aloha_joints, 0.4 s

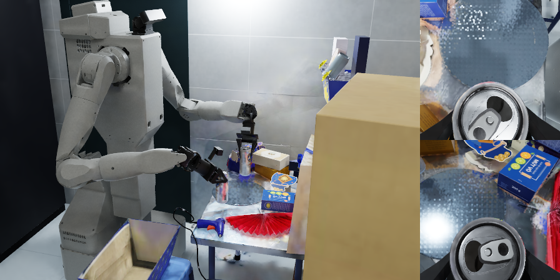R joints 7 -32 13 115 -12 -41 30, 510 -140 136, 56 58 -60, 72 -70 0, 51. L joints 14 35 -21 -101 -16 31 79, 529 156 137, 8 -58 -81, -99 -14 0, 51. Camera 1020 -1645 884, -33 88 -34, 94 35 0
[0.239, 0.612, -0.362, -1.767, -0.283, 0.545, 1.383, 0.57, 0.117, -0.563, 0.222, 2.005, -0.208, -0.722, 0.519, 0.57]

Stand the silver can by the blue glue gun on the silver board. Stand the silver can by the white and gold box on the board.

[0.257, 0.621, -0.393, -1.765, -0.260, 0.560, 1.359, 0.51, -0.002, -0.468, 0.322, 1.940, -0.166, -0.777, 0.474, 0.51]
